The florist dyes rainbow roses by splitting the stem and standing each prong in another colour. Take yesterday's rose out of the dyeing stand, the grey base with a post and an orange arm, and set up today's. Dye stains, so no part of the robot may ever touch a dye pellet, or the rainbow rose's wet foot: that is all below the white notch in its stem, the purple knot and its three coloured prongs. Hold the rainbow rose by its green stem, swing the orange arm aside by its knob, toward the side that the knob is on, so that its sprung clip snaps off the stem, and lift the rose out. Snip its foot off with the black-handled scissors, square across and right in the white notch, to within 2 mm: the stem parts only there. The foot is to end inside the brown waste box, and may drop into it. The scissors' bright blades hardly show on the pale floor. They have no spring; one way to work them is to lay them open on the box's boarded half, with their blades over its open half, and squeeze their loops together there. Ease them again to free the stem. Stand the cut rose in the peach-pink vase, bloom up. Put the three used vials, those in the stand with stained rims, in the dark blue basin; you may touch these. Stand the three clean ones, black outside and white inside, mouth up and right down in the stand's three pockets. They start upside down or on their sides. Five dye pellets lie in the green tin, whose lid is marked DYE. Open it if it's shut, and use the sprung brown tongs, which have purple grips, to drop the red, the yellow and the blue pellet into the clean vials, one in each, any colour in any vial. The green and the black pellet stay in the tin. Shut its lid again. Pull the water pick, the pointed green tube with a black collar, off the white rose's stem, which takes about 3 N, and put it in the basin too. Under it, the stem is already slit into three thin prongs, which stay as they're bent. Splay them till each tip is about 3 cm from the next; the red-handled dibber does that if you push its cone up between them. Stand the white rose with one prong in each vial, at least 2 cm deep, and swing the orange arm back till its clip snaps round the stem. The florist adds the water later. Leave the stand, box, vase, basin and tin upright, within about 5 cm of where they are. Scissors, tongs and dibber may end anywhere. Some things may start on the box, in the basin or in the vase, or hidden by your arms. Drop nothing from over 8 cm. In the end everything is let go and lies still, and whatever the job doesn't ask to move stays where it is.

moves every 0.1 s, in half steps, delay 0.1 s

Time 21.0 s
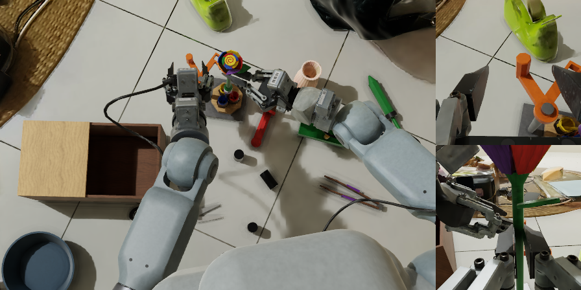C580 R502802340411515542543500590009e617752242 L484817349495556582600500507062e452766203

L483470467495488491500
L483490477494488489500
L466498469490478484500e496496483
L453500450487472482500e494494475
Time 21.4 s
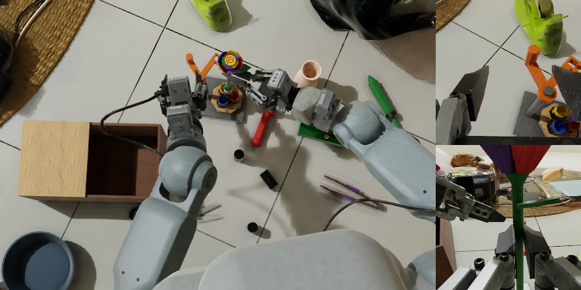C580 R502802340411515542543500590009e617752242 L479813341490562577598491520062e451765196

L444494429485466479500
L439496412484460475500
L448498419485466478500e508486449
L452498432487472482500e483486467
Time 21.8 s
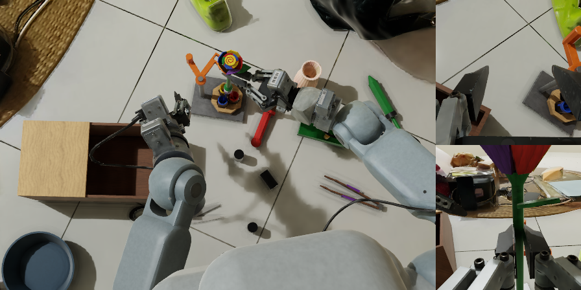C580 R502802340411515542543500590009e617752242 L469813327483572567589481542062e454763189

L461494452492478489500
L472494461494482489500
L468498443491476482500e490488472
L457498423485468479500e485484465
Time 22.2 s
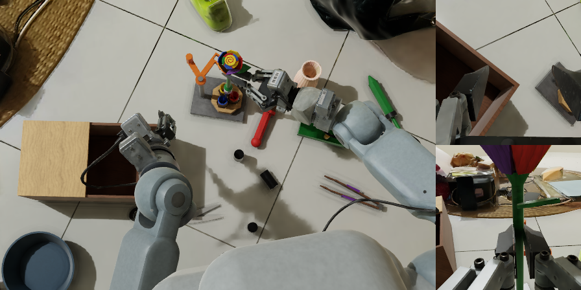C580 R502802340411515542543500590009e617752242 L461813313481580557576475560062e455761181

L453496408483462477500
L458494403482456473500
L467498398480454473500e518482460
L472496405482456475500e499482467
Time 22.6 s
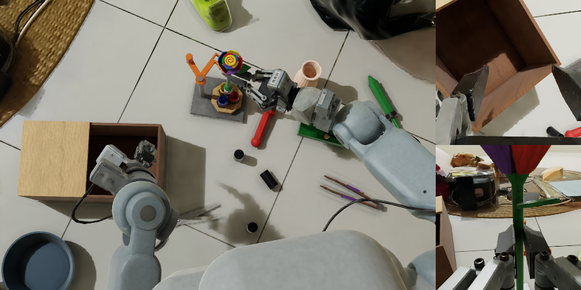C580 R502802340411515542543500590009e617752242 L454814296483589541553473581062e458758174

L482496422485466479500
L489496438489470482500
L495498451490476486500e480488483
L496500459492480489500e455488487
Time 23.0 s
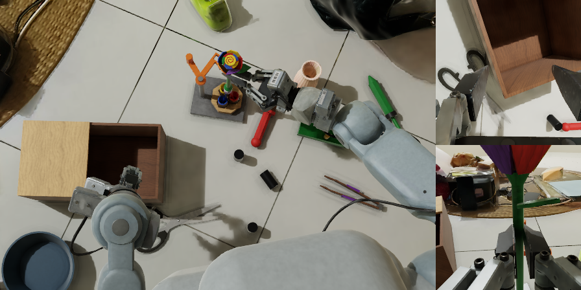C580 R502802340411515542543500590009e617752242 L452813279489596526525477594062e459754168

L498506449488476486500
L502514432485468479500
L505536430483464477500e493478469
L505556430483464479500e480476471
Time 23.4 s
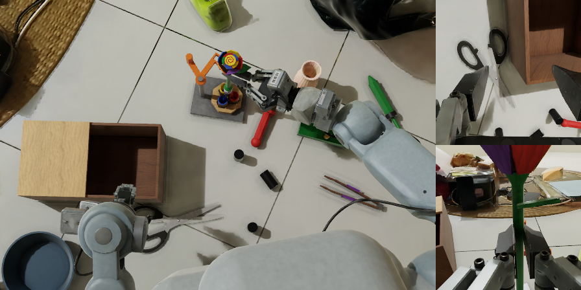C580 R502802340411515542543500590009e617752242 L453817266499599515501485599062e458752165

L504588448484470483500
L510612463486476486500
L514618478490480488500e486506510
L512612486491484491500e467508515
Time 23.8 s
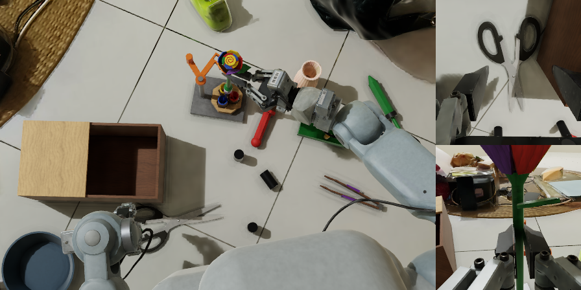C580 R502802340411515542543500590009e617752242 L456836259508599508481494598062e457751163

L508586487493492495500
L507560491495494495500
L505528497e474502508
L500510500e471498504
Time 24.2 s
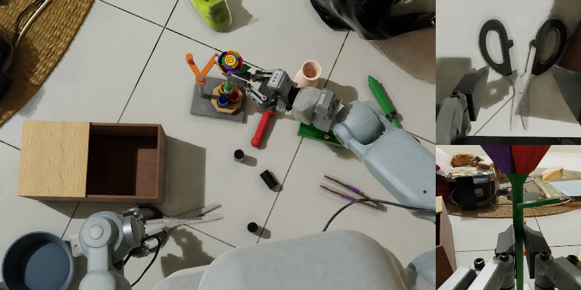C580 R502802340411515542543500590009e617752242 L457849258511599505477498597062e454752165

hold
hold
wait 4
L499524508
L498548514504502501500
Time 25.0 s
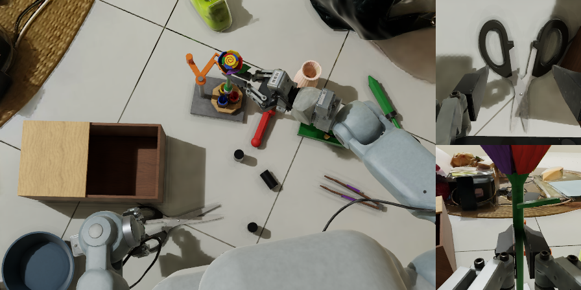C580 R502802340411515542543500590009e617752242 L457851259511599505477497597062e450752166

L499550508e473504516
L500540498e466502513
L496532499
L500530498
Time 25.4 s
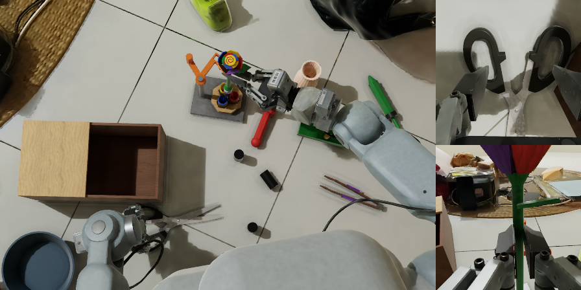C580 R502802340411515542543500590009e617752242 L456859260511599507478496597062e447753168

L500518498
L502506498e491500503
Le490498502
hold
